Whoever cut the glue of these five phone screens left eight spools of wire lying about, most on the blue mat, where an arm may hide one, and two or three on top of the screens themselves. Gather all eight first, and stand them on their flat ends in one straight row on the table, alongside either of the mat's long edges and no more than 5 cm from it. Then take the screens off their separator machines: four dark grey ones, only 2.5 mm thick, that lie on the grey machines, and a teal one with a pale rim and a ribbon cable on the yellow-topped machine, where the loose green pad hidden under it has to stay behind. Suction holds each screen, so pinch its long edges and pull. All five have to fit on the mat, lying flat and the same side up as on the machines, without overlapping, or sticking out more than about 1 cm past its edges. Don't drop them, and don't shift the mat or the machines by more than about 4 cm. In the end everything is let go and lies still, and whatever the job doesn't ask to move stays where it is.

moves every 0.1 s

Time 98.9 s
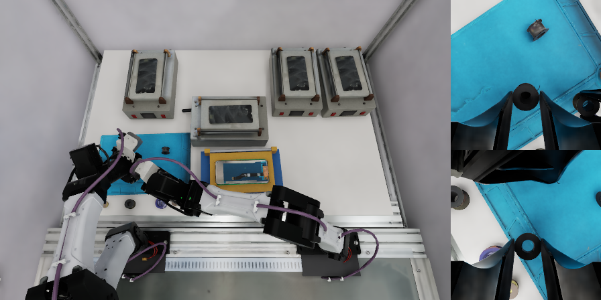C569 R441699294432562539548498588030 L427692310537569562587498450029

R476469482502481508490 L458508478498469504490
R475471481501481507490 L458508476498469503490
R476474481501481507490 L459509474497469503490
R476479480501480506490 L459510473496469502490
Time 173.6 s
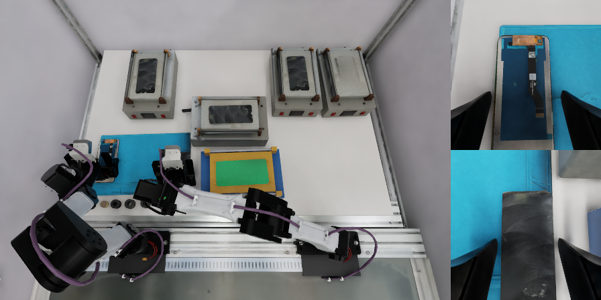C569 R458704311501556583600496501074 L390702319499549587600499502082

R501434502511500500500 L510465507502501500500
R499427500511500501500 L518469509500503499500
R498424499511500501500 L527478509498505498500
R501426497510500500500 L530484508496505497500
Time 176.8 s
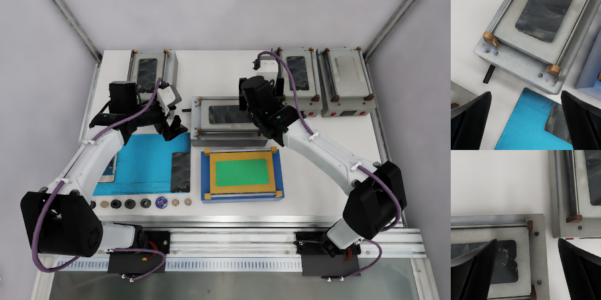C569 R528667361507551586600494495074 L465672343576552539544502410082

R525487527503494503500 L538493503500518500500
R525487527503494502500 L538493503499518500500
R524487528503494502500 L537494503499518500500
R524487529503494502500 L536495502499517500500
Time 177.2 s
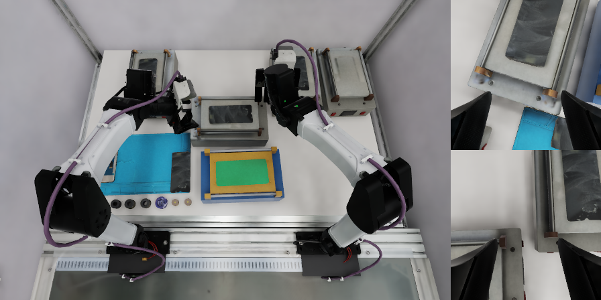C569 R540667368507553585600495495074 L475671346581552526529504404082

R523487532504494502500 L534497500499517500500
R522486535504494502500 L533497498498516500500
R520489536504494502500 L531497498498515500500
R519494535503494502500 L530497498498513500500
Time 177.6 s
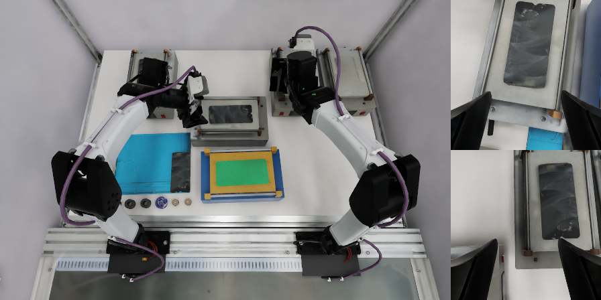C569 R552664375507552585600496495074 L484670349583553515516504401082

R517497532502494501500 L528497497498512500500
R516496531502494501500 L527497497498510500500
R514495530503494501500 L526497497498509500500
R513496527503495501500 L525497496498507499500
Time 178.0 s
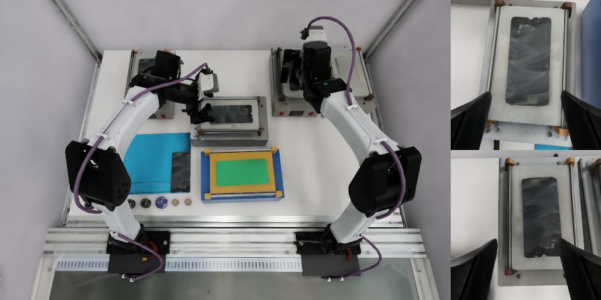C569 R560665382506552585600496495073 L491670351584553509507505400082

R505498520502495501500 L518497495497506499500
R504499519502495501500 L517497495497505499500
R502499519502495501500 L516496497498504499500
R502499518503495501500 L515496496498503499500
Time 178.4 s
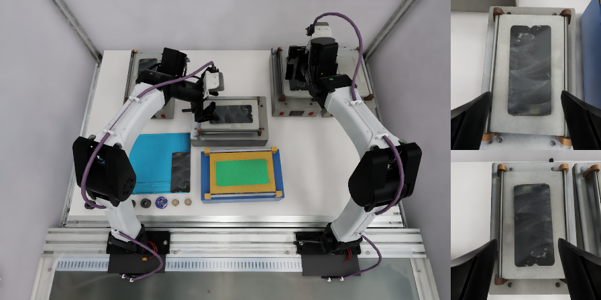C569 R564665386505552585600497496073 L494670352584553506504505400082

R504501517502496500500 L516497495498503499500
R502503515502496500500 L515497496498503500500
R500502516503496500500 L514496498498502500500
R498500515503496501500 L512497497497502500500
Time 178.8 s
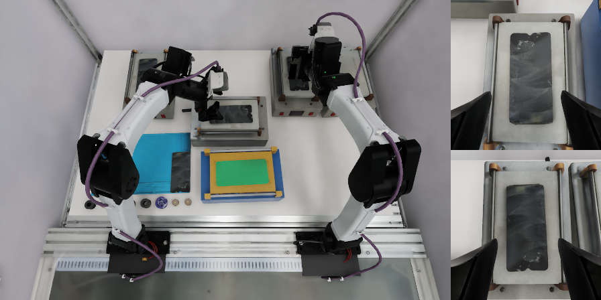C569 R567668387505554584600496497073 L497670352585553505502506400082

R497500514504496501500 L511498496497501500500
R496500514505497501500 L511498496497501500500
R495501514505497501500 L512498496497501500500
R494502513504497501500 L511498497497501500500
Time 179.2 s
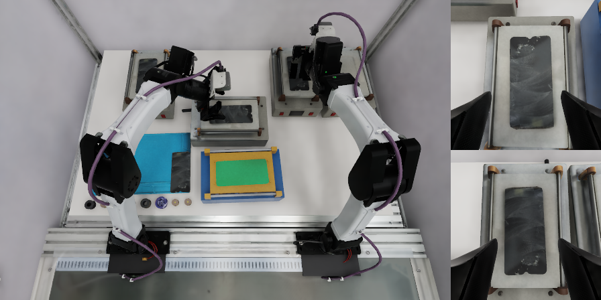C569 R568668388504552585600497497073 L499670352585553504501505400082

R495504511503497501500 L509498496497500500500
R495505509502497500500 L507499496497500500500
R495503509503497500500 L506498495497500500500
R495503509503497500500 L506498496
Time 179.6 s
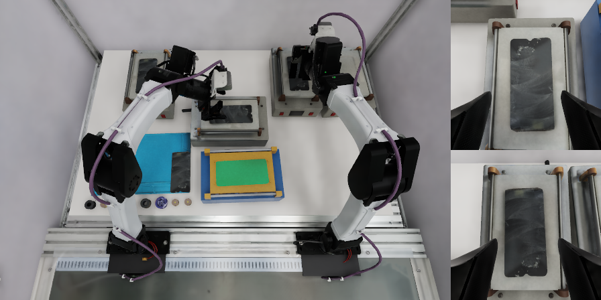C569 R567668389504552585600497497073 L499670352585553504501505400082

R495503508502497500500 L506498496
R495504507501497501500 L505499496
R496503504 L503499497
R497499503 L501501498
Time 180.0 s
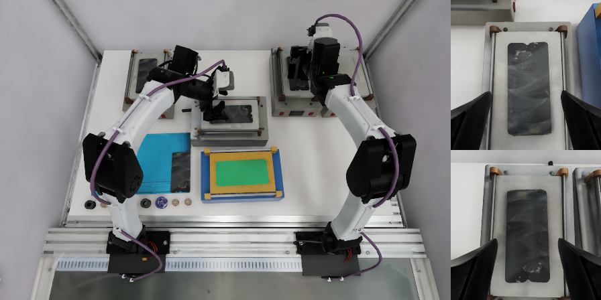C569 R567670390502552585600497499073 L501669351585553503501504400082

R499495502
R500494502
R501495501
R501495501
R501495501
R501495501
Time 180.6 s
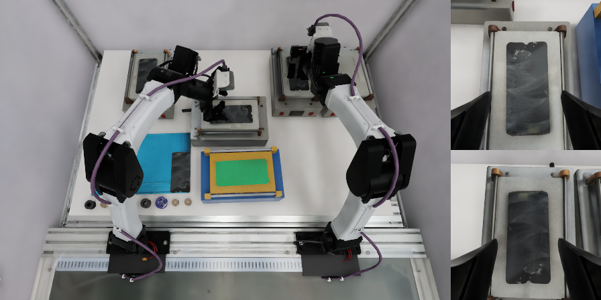C569 R566670391502551586600497500073 L501670351585553502501503400082

R500496500
R500498500
hold
hold
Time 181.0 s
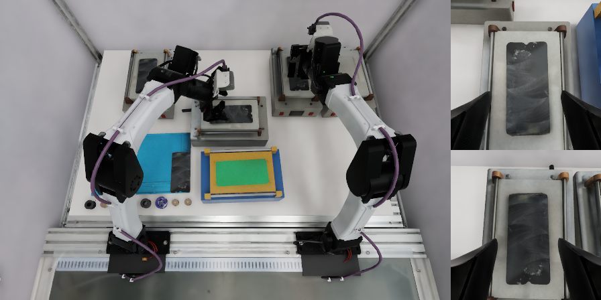C569 R566669391502551586600498500073 L501670351585553502501503400082

R500502500500500500511 L500501500
R500505500500500500511 L501503500
R501510503500501500508 L503509500
R501516505 L505515500
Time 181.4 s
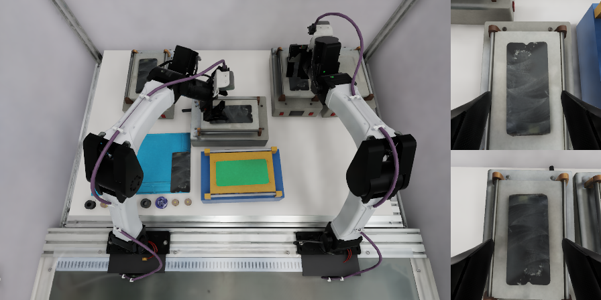C569 R566669391502550587600498500084 L501670351585553503501503400082

R501523506 L507521500
R502528506 L507527498
R502526503 L505524499
R502526501 L504522500
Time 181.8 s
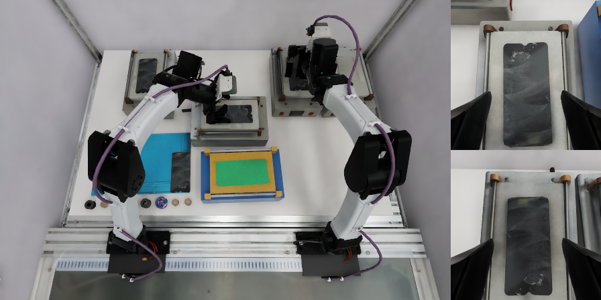C569 R567672394502549587600498499084 L503674351585552502500503400082

R501525500 L503518501
R501524500 L502517500
R501525500 L502518499
R501526499 L501519499
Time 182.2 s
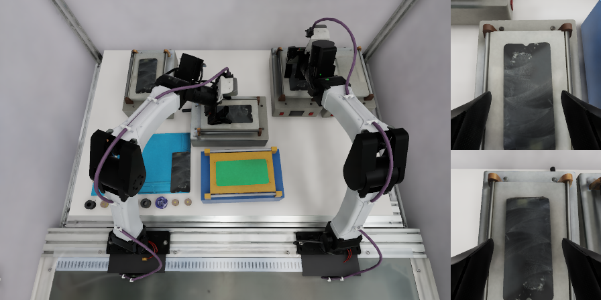C569 R567674395502548587600498499084 L504677351586552502500504400082

R501524498 L501518499
R500525498 L500518498
R500524498 L500518498
R500522497 L500516498
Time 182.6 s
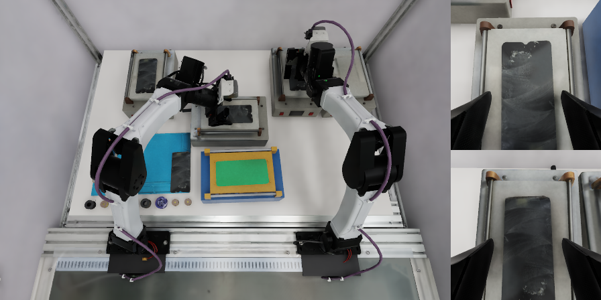C569 R567677395502548588600498499084 L504679351586552502500504400082

R500520496 L500514499
R501518496 L499511499
R501517496 L499511498499498502500
R500517496 L498511498499498502500
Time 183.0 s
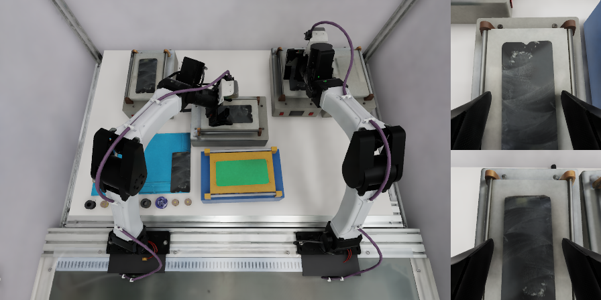C569 R567677395502548588600498499084 L505680351586552502500504400082

R500517496 L498511498499498502500
R500516496497500499500 L498508499
R500511497 L498506499
R500505499 L497506499
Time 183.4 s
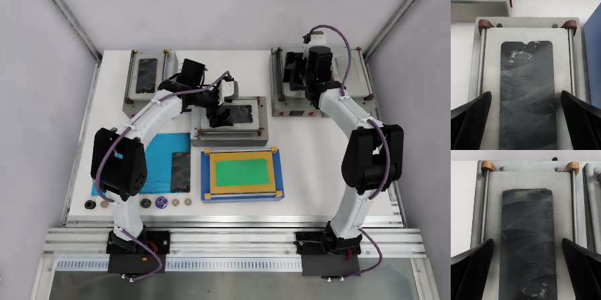C569 R567681395502550587600498499084 L505681351586551503501503400082

R500503499 L497506499
R500503498 L497506499
R500503498 L497506498
R500503498 L498505498
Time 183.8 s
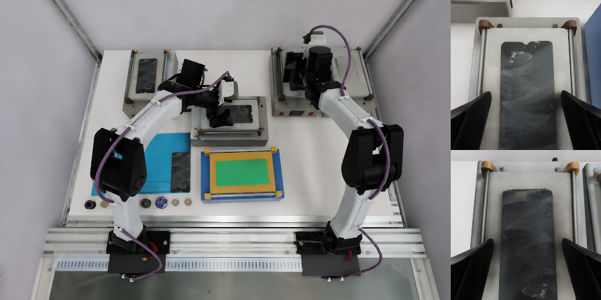C569 R567681395502549587600498499084 L505681351586551503502503400082

R500503498 L497505498
R500503498 L498505498
R500503498 L498505498
R501503498 L498505498
R501503498 L497505498
R501503499 L498505498
R500503498 L498506498496500501500
R500503498 L497506498494500501500
R501503498 L498506498494500501500
